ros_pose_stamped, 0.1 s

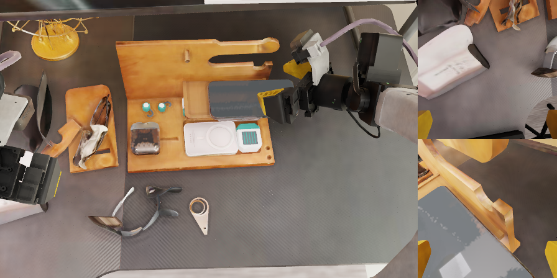R 417 -189 97, 47 74 -48, 77 -61 -19, 93. L 208 224 182, 20 -4 -98, -21 -98 0, 94. Camera -2 -6 738, 43 -8 -90, -3 -100 7
right_pose: {position: {x: 0.4175, y: -0.1887, z: 0.0973}, orientation: {x: -0.793, y: -0.331, z: -0.418, w: 0.295}}
right_gripper: {position: 0.0932}
left_pose: {position: {x: 0.2085, y: 0.2244, z: 0.1820}, orientation: {x: 0.990, y: -0.103, z: 0.100, w: 0.012}}
left_gripper: {position: 0.0935}

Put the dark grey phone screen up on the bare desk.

right_pose: {position: {x: 0.4187, y: -0.1804, z: 0.0940}, orientation: {x: -0.801, y: -0.324, z: -0.408, w: 0.294}}
right_gripper: {position: 0.0939}
left_pose: {position: {x: 0.2087, y: 0.2241, z: 0.1820}, orientation: {x: 0.990, y: -0.103, z: 0.100, w: 0.012}}
left_gripper: {position: 0.0940}
